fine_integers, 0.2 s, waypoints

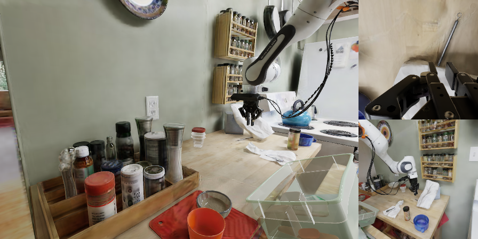R 502 -149 104, -2 -11 -99, 100 -1 -1, 20. Camera 51 773 310, 74 -65 -19, -66 -75 1
50235,-14898,10410,21822,21597,-1382,2036

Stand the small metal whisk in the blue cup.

52430,-13951,9584,23373,19741,-1851,2103
